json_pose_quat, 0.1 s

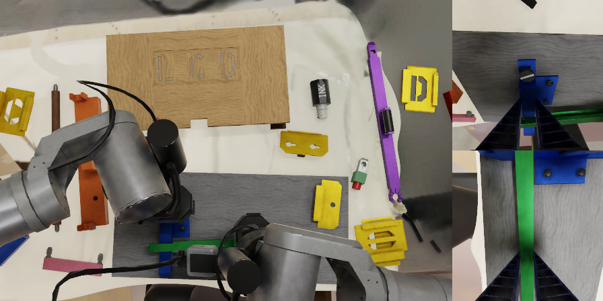R 206 -50 19, -1 16 -99, 100 3 -1, 19. L 251 92 14, -25 -5 -97, 3 -100 5, 21. Camera 304 1 749, 10 -3 -100, 0 -100 3
{"right": {"position": [0.206, -0.050, 0.019], "rotation": [0.060, -0.693, -0.716, -0.052], "gripper": 0.019}, "left": {"position": [0.251, 0.092, 0.014], "rotation": [0.025, 0.991, 0.012, -0.127], "gripper": 0.021}}

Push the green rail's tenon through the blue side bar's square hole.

{"right": {"position": [0.206, -0.044, 0.017], "rotation": [0.060, -0.694, -0.716, -0.053], "gripper": 0.015}, "left": {"gripper": 0.000}}
